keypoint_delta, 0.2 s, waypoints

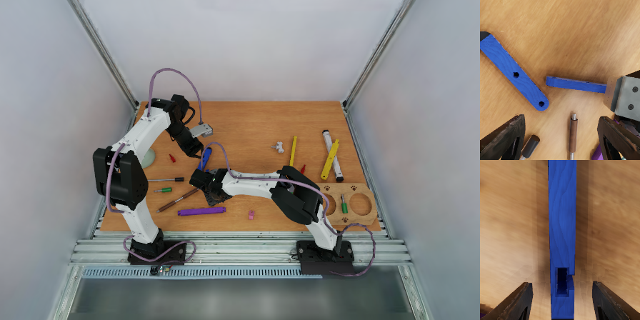R -90 836 318, -11 97 23, 91 0 42, 45. L -163 700 448, 35 93 -4, 55 -24 -80, 56. Camera 858, 0 86 51, 100 0 0

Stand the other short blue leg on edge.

R499498501496500498504500502 L500500500503499496497501504
